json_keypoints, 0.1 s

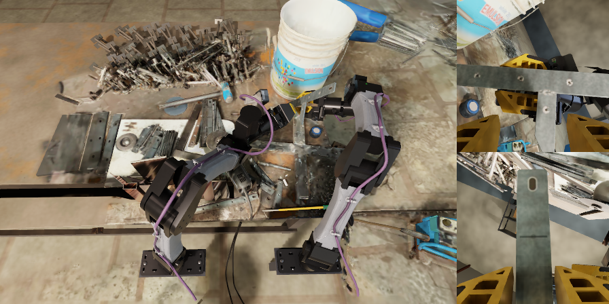R 482 -213 197, 33 90 -28, -90 20 -39, 27. L 423 -152 236, 60 -80 -6, -35 -33 88, 47. Camera -41 41 810, 48 -1 -88, -1 -100 0
{"right": {"points": [442.6, -320.9, 231.1, 503.2, -217.6, 206.3, 461.2, -208.0, 187.9]}, "left": {"points": [351.2, -56.3, 242.6, 411.4, -163.0, 265.0, 435.1, -141.1, 206.7]}}

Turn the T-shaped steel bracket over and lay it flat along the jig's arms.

{"right": {"points": [436.9, -319.8, 231.8, 484.1, -213.0, 202.4, 465.9, -208.7, 195.5]}, "left": {"points": [353.7, -68.6, 250.3, 414.6, -172.8, 280.2, 440.5, -153.4, 222.9]}}
